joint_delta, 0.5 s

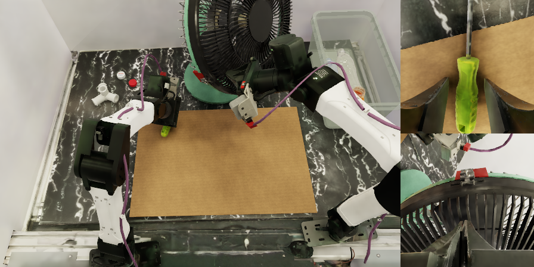R joints 27 84 79 -28 -35 -106, 363 -43 300, 36 82 -45, 24 38 89, 0. L joints -20 114 75 -18 1 0, 430 153 21, 51 -19 -84, -34 -94 0, 39. Camera -171 63 942, 50 -1 -86, -11 -99 -5

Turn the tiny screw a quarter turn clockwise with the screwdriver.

L500384256860497495501
